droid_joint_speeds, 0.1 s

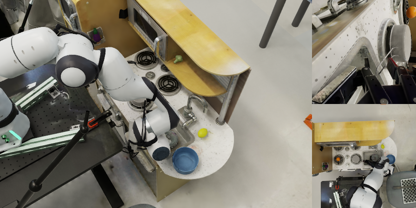R joints -17 71 -18 -90 79 106 -61, 530 -127 86, 24 80 -56, 35 47 81, 37. Camera 191 -794 1363, 28 46 -84, 86 -51 0

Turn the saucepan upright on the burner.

[0.00, -0.01, -0.01, -0.01, 0.00, 0.01, -0.03, 0.57]
